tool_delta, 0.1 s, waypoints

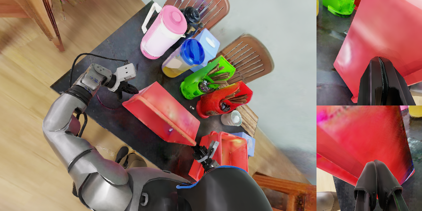R 459 549 23, -54 26 80, 81 40 43, 0. L 204 540 194, 95 31 -10, 3 -38 -92, 0. Camera 713, 47 85 24, 87 -49 0

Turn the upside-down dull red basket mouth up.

R515499517516539565500 L509510522489516437500
